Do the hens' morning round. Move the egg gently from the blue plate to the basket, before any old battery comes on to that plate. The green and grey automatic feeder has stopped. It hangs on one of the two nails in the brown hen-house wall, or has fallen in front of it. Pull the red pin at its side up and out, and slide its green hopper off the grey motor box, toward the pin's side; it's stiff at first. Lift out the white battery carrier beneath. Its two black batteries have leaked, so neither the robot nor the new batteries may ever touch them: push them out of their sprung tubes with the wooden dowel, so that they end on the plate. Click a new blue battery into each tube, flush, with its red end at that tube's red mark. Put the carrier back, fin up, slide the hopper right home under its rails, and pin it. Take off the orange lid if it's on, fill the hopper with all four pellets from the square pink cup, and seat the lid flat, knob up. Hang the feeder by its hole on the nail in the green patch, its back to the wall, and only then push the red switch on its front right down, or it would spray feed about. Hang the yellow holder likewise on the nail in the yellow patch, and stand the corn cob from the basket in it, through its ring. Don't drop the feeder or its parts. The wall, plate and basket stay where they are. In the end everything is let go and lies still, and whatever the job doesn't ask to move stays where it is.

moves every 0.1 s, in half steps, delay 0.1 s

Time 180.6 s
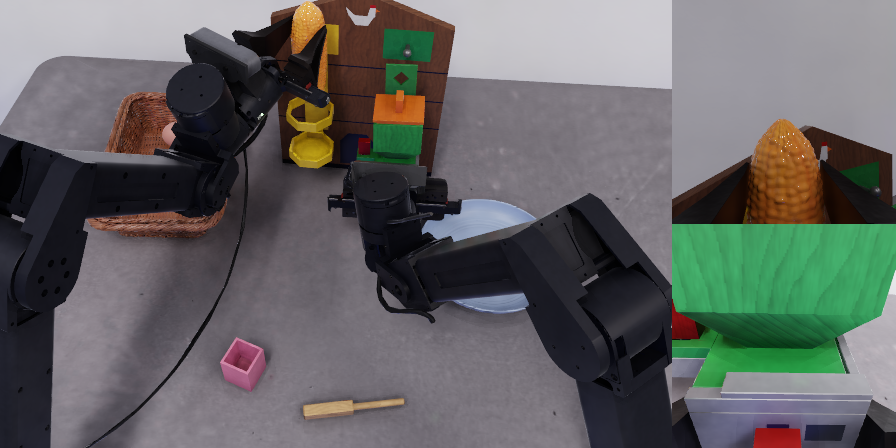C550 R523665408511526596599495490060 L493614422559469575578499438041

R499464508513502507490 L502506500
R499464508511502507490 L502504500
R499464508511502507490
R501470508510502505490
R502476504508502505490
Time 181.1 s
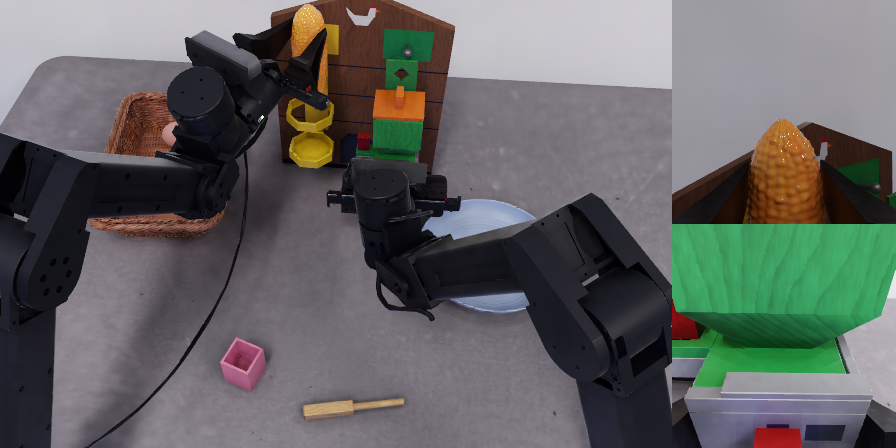C550 R523663409510523597599498490060 L493615422559469575578499438041

R502484502
R502492500
R502496500
hold
hold
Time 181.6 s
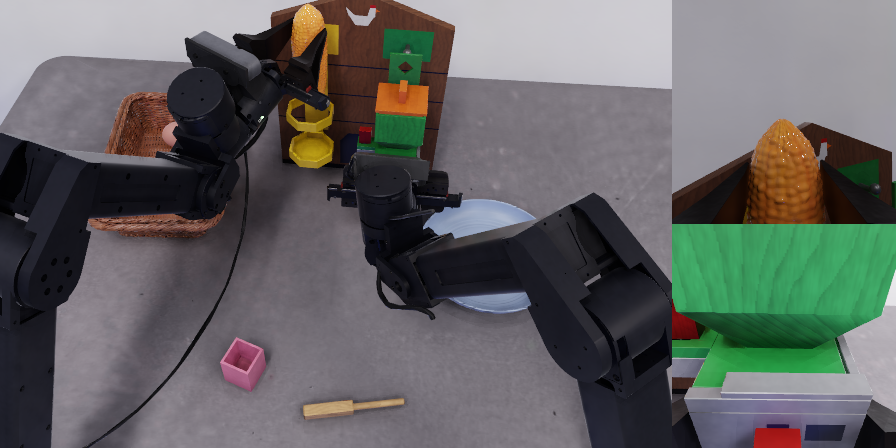C550 R523661409511521597599499489060 L494615422559469575578499438041

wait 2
R500500506
R501502512
R504504520
R502514524496500498490
R500520520494498498490
R497518512494496498490
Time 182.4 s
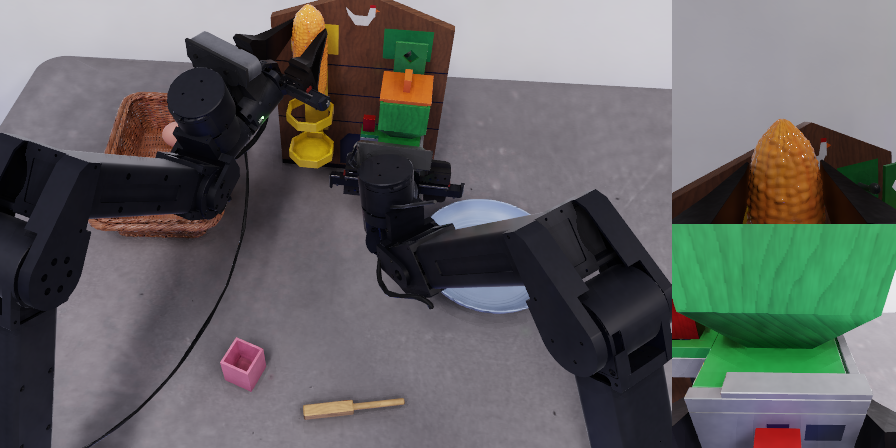C550 R524659413513520597599500487060 L494615422559469575578499438041

R494516506494496498490
R494516502496496498490
R494516500
R496516500
R496514500
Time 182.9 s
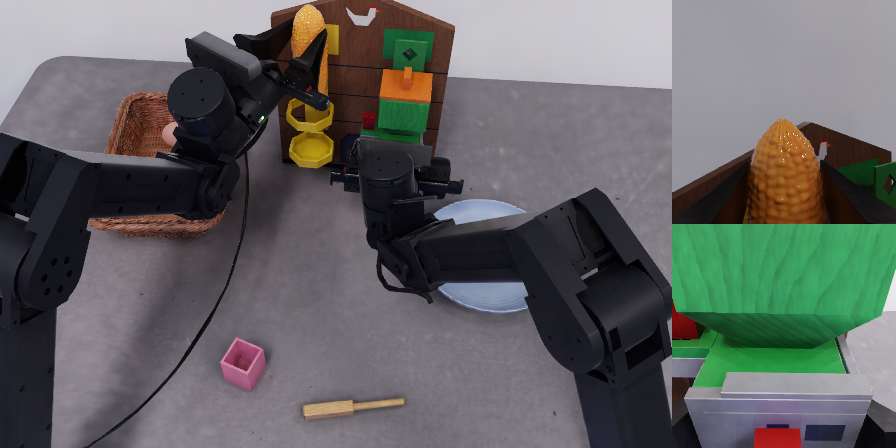C550 R524660414512521597599500488060 L494615422559469575578499438041

R496510500
R498508498
R500504498
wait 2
R500504500
R500504502
R500502506
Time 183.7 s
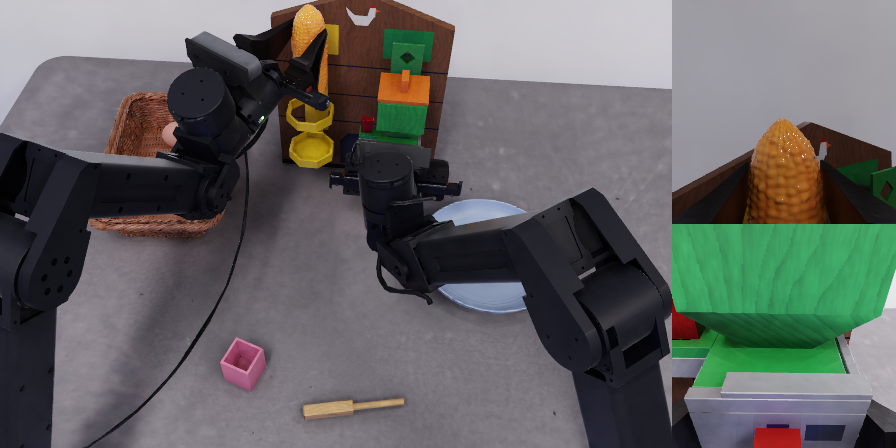C550 R523661414511521597599500489060 L494615422559469575578499438041

R503500512
R503496518
R504494524
R502494526
R504498528
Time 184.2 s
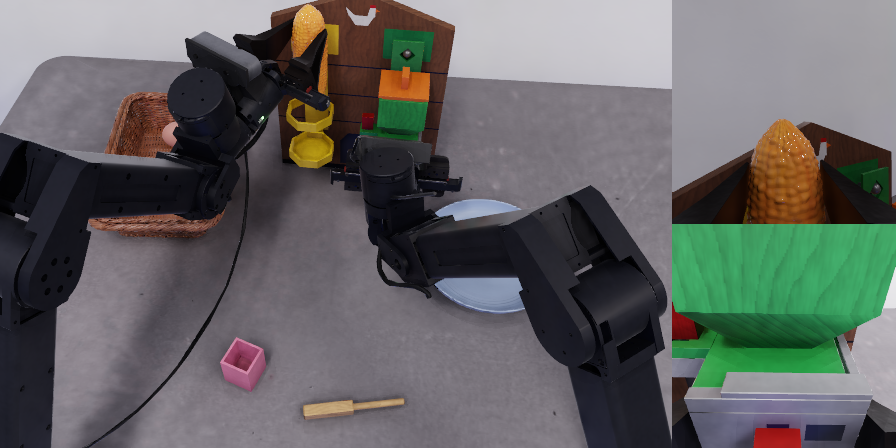C550 R524662418511522597599500489060 L494615422559469575578499438041

R502502522
R501506516
R499508510
R498508506
R498504504
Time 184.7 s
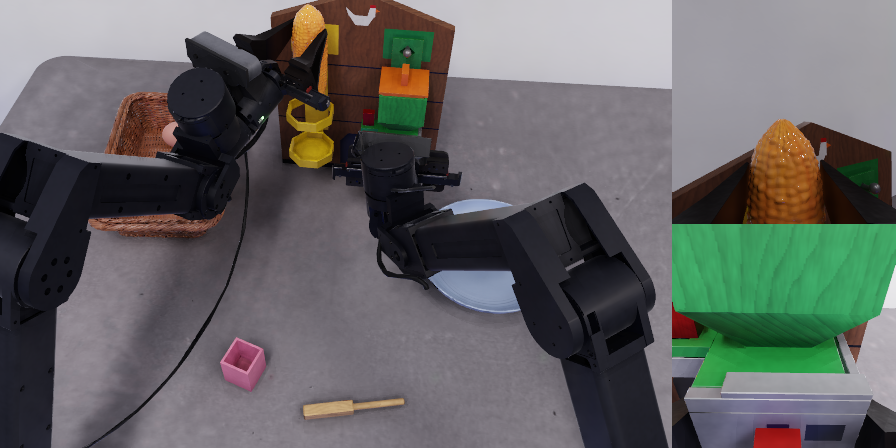C550 R524664421511522597599500489060 L494615422559469575578499438041

R500506502
R500504502
R500504502
R500504502
R500504502
R500504500
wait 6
R500504500498500500527
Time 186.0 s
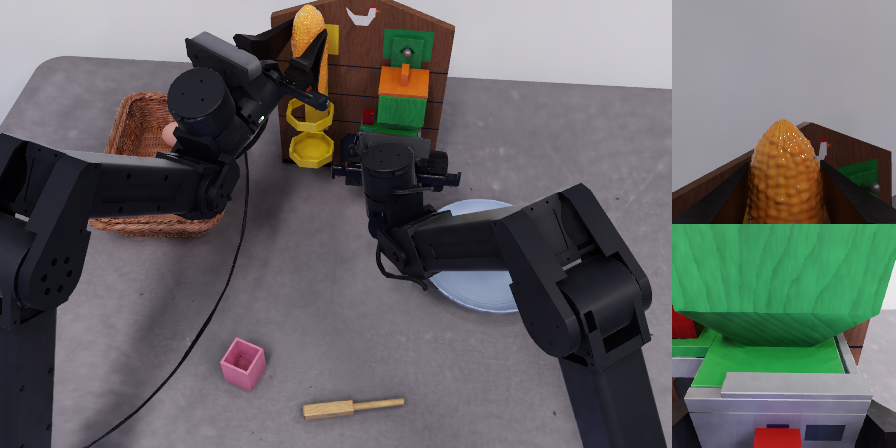C550 R524664421511521597599500489060 L494615422559469575578499438041

R500502500498500500527
R499502492498500498523
R498508480496500498505
R495504456
R491500438
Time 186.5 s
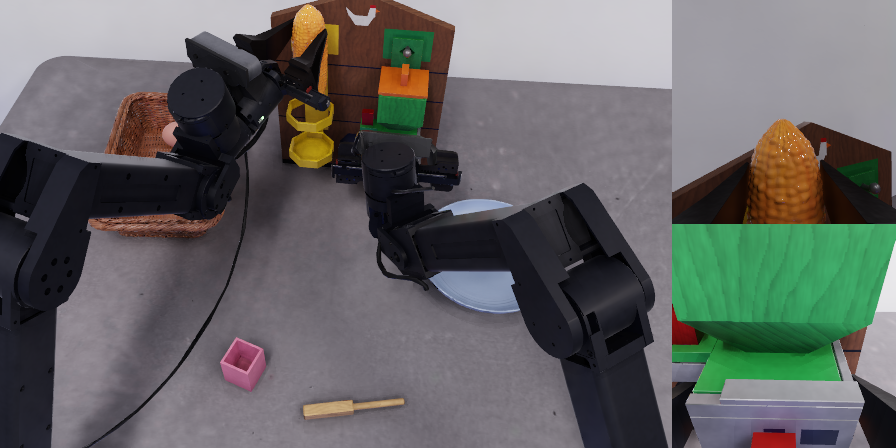C550 R524663418510521597599500489086 L494615422559469575578499438041

R493490432
R495482436494502498500
R501474458492504499500
R504476476490502497500
R507490487488502497500
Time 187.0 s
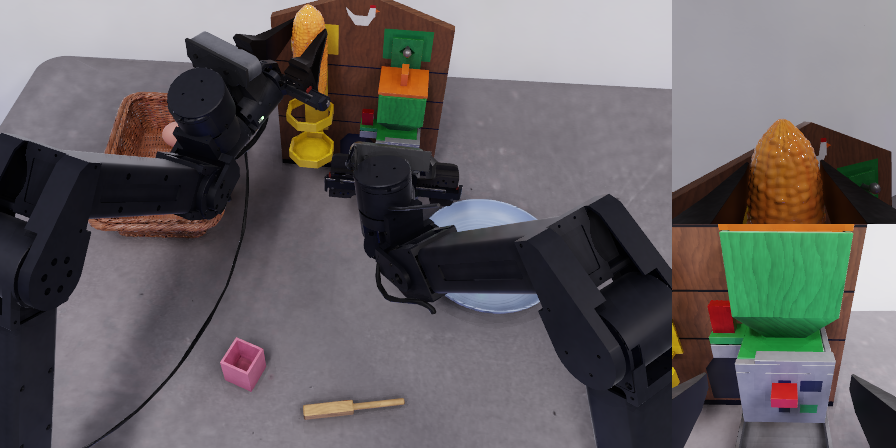C550 R522655408510522597599501489086 L494615422559469575578499438041

R505496492490502497500
R504504494494502496500
R504510494496502496500
R504510494
R504510494
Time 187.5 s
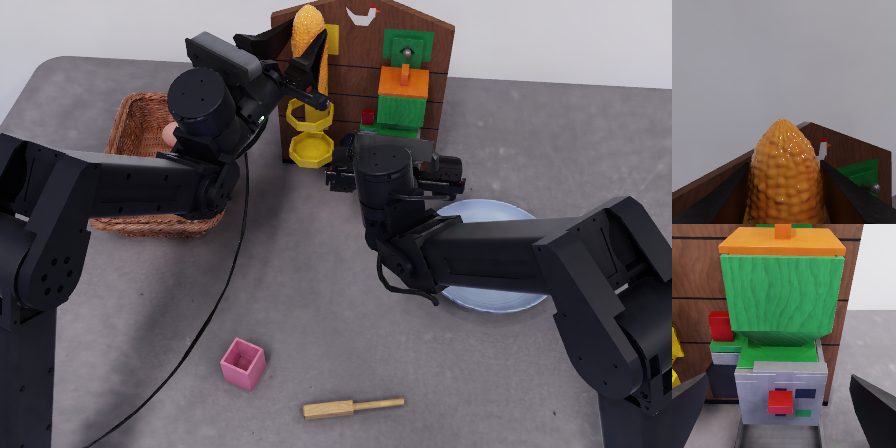C550 R522654407511524596599500489086 L494615422559469575578499438041

R504510494
R502510494
R502510494
R502508496
R502504498
hold
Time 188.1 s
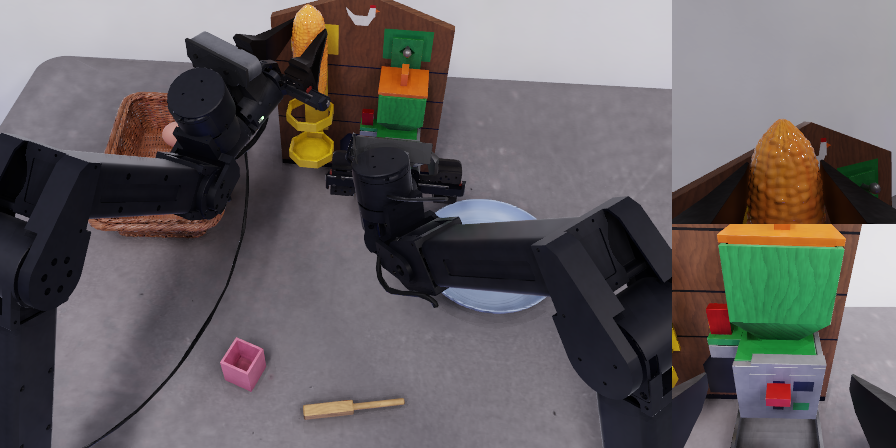C550 R523655407511525596599499488086 L494615422559469575578499438041

hold
hold
hold
R500498500500500500460
R500500500500500500460
R500500500500500500460
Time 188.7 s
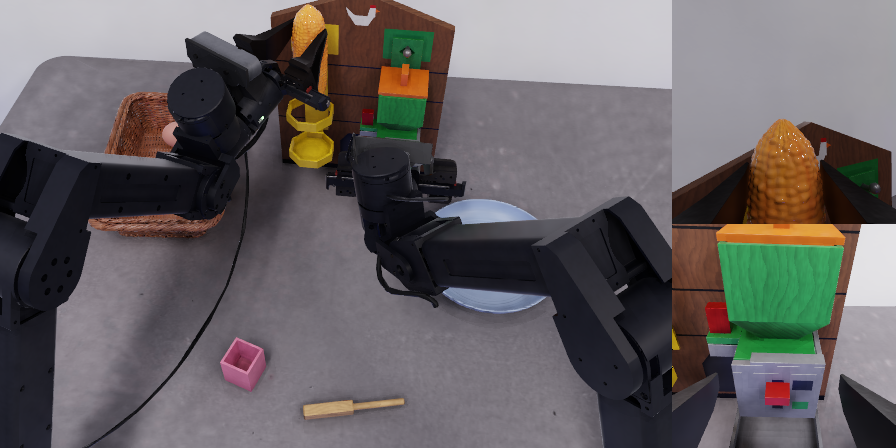C550 R523655407512525596599499488047 L494615422559469575578499438041

R500500500500500500460
R500500502500500502460
R500500504500500502476
R501504508500498502496
R499508512
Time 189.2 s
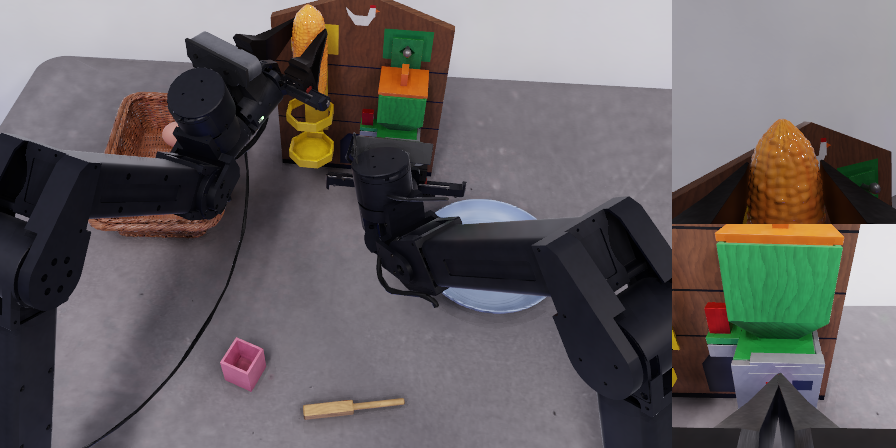C550 R523655407512525596599499488000 L494615422559469575578499438041

R497522512
R495536508
R494540504
R496546502
R498538502
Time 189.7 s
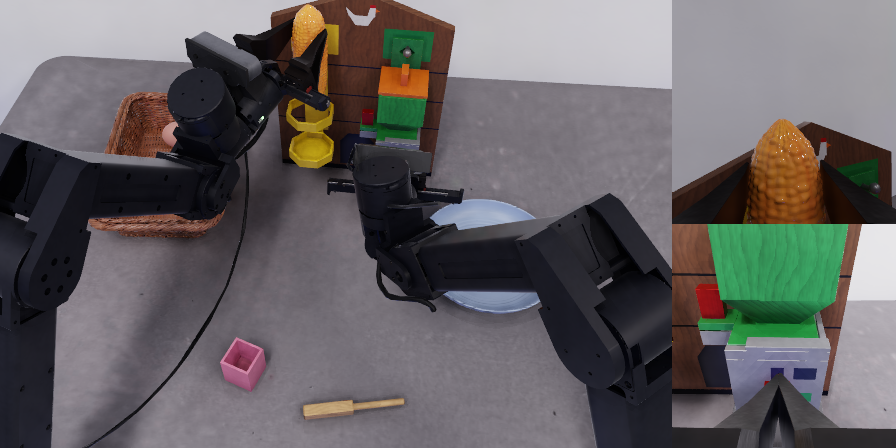C550 R523661408511525596599500488000 L494615422559469575578499438041

R498526502
R498516498
R498510496
R497492482
R495474466
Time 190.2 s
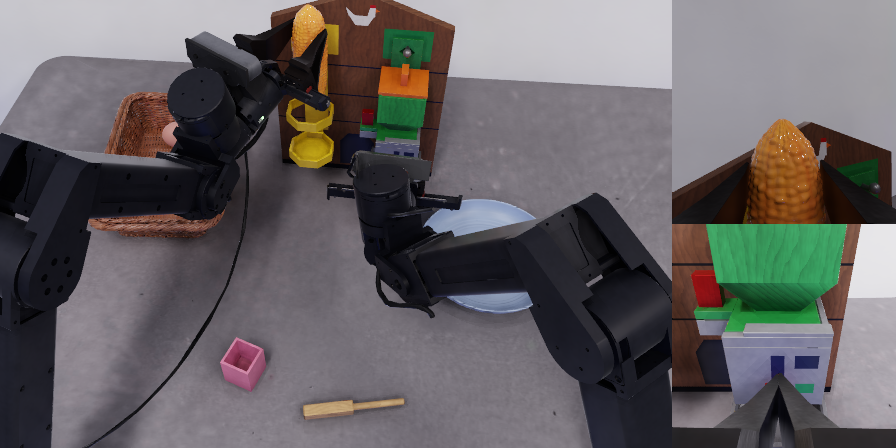C550 R523662407511525596599500488000 L494615422559469575578499438041

R492468454
R492474452
R495490462
R496496476
R499498490
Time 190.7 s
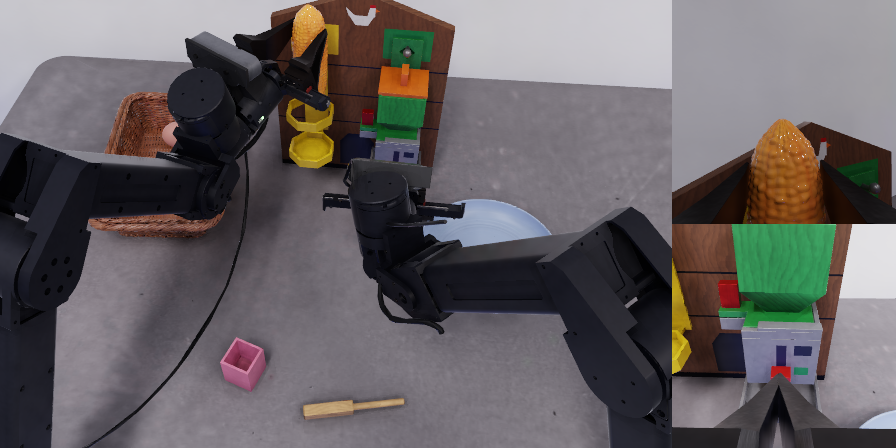C550 R521656398510525596599500489000 L494615422559469575578499438041

R500500496
hold
hold
R509496491500500500540 L498502498
R521492482500500500540 L498506498504500498490
R545478462502500500540 L498516498506500496490
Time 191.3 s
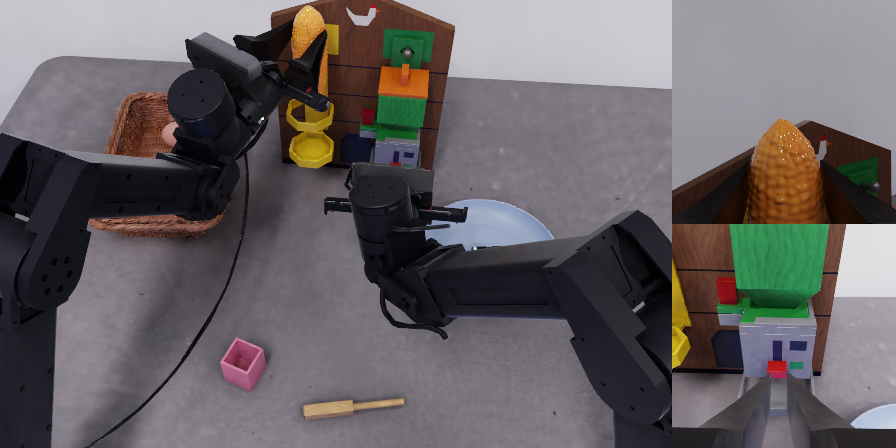C550 R525655395511526596599499489037 L493616422559468574578499438041

R564470445502500502540 L496524496506500496490
R573462436502500502540 L496534498
R575460434502498502525 L498536498
R564470443500496500509 L498548500
R552478452 L498560500
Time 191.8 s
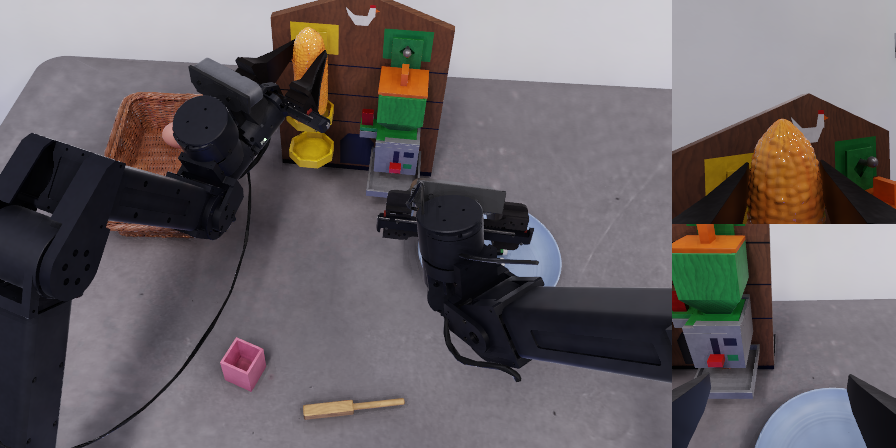C550 R541647381512524596599501487083 L493625422558466574578499438041

R532488467 L498562500
R519492481 L496556500
R507498491 L496536500
L496522500
L496510500
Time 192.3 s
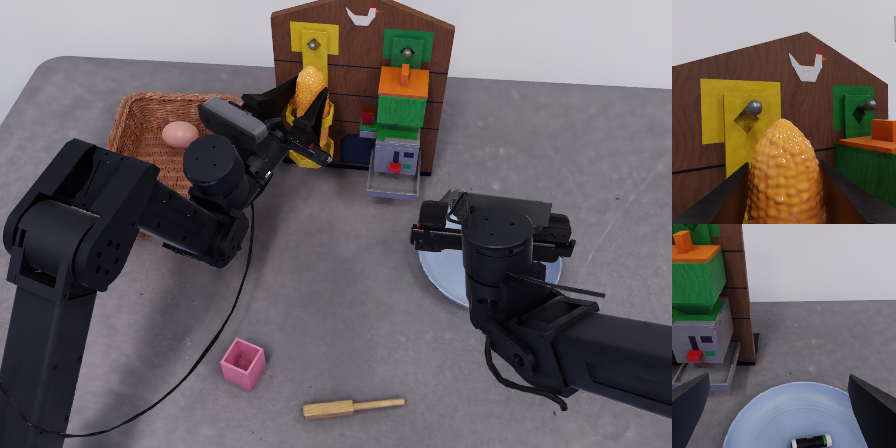C550 R546645376511525596599501488084 L494637422558466574578499438041

L498506500
hold
hold
hold
hold
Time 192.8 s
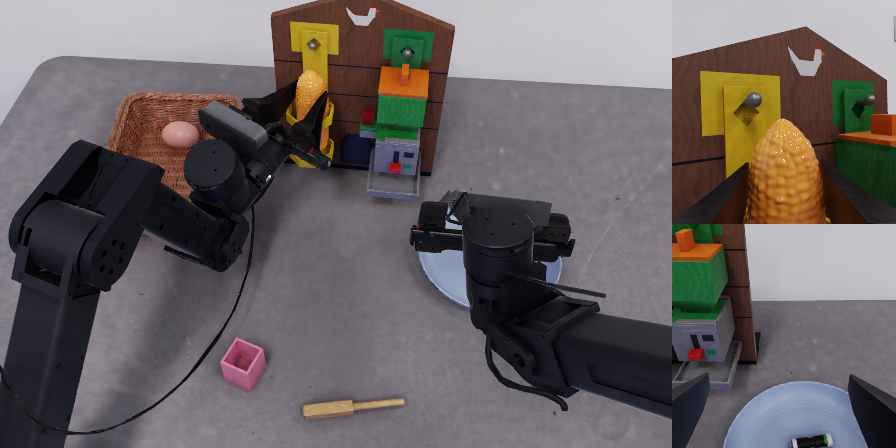C550 R546645376510525596599501489084 L494638422558465573578499438041

L498500500500500500532
L500500500500500500532
L500500500500500500528
L500502500500500500508
L500502500
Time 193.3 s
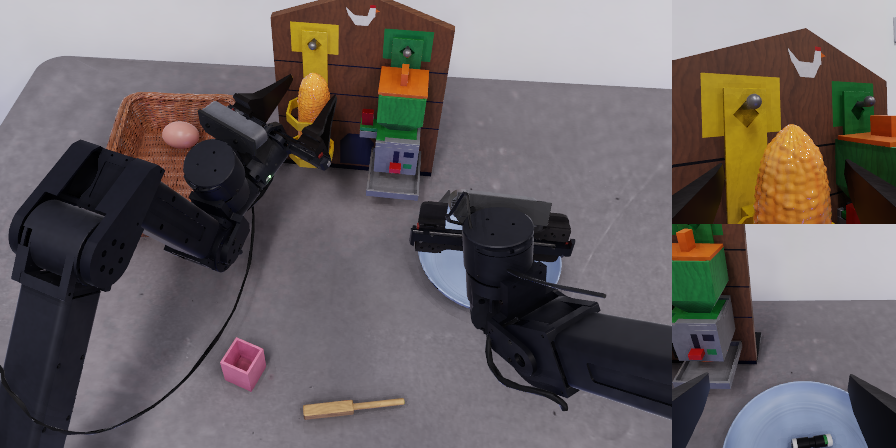C550 R546645376510525596599501489084 L493638422558465573578499438072

L500500500
hold
L493500492
L489500485
L473498466
L460490449
L441462436
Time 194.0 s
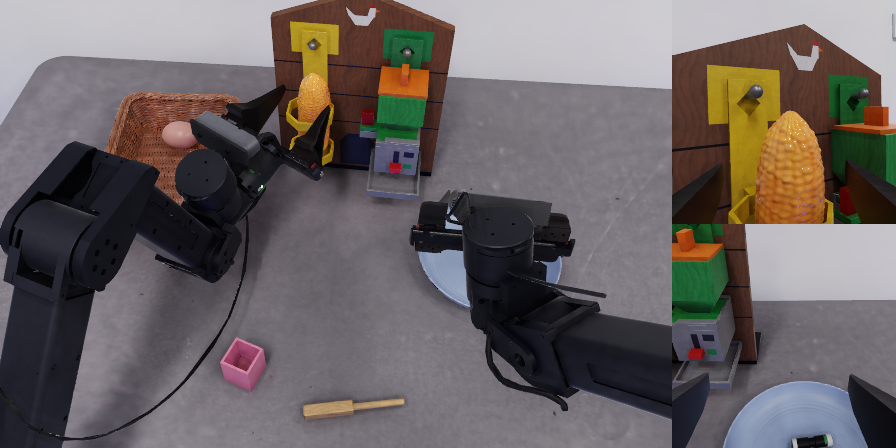C550 R546645376510525596599501489084 L489640416559467574578499438072

L426434429
L423414432
L427418435
L442438448
L453452460
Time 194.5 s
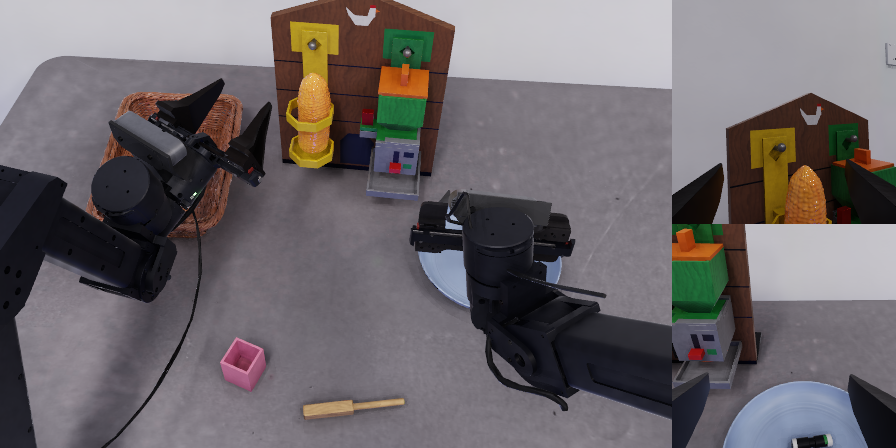C550 R546645376510525596599501489084 L471622400558464573579500438072

L470472474
L483484483
L491496493
L498496494
hold
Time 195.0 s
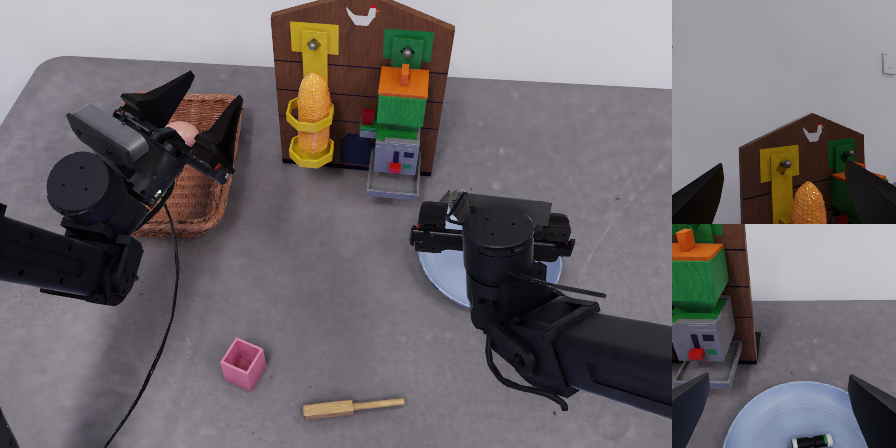C550 R546645376510525596599501489084 L467618397558465573578499438072

hold
hold
hold
hold
hold
hold
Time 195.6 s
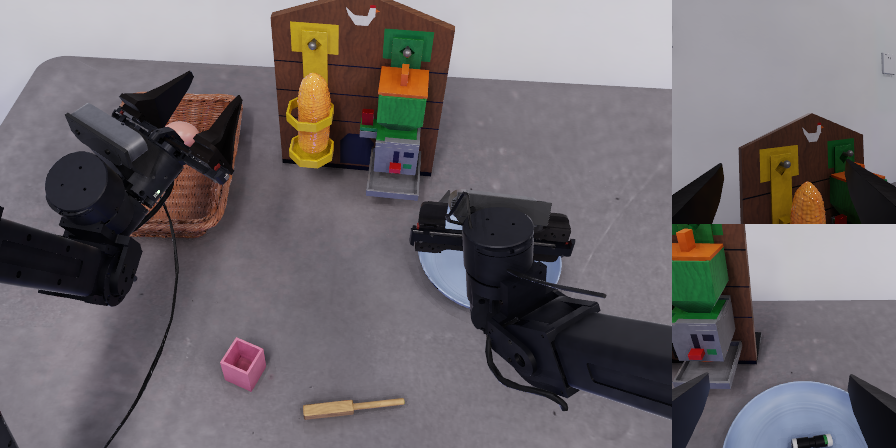C550 R546645376510525596599501489084 L467618396558465573578499438072

hold
hold
hold
hold
hold
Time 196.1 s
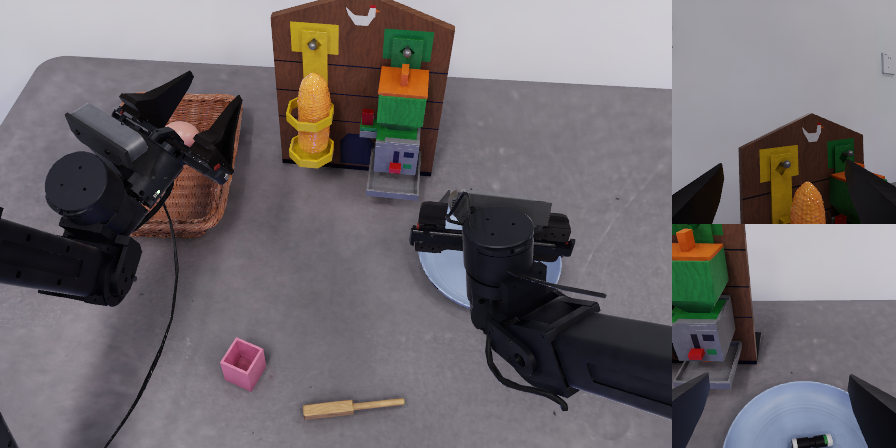C550 R546645376510525596599501489084 L467618396558465573578499438072

hold
hold
hold
hold
hold
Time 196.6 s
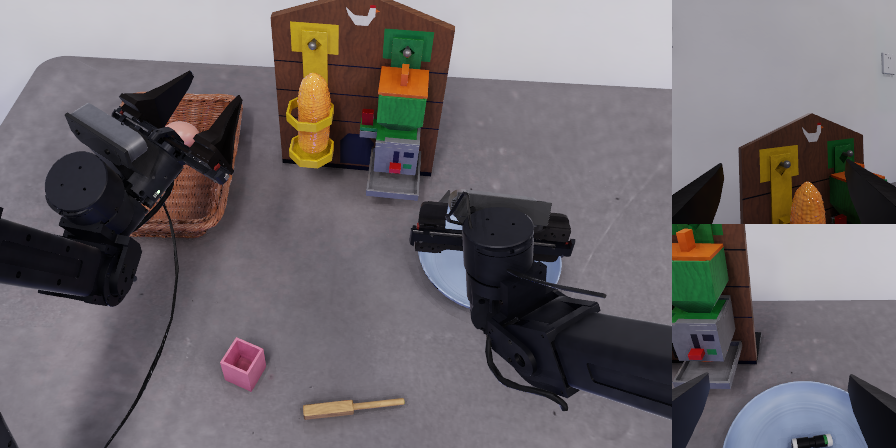C550 R546645376510525596599501489084 L467618396558465573578499438072

done
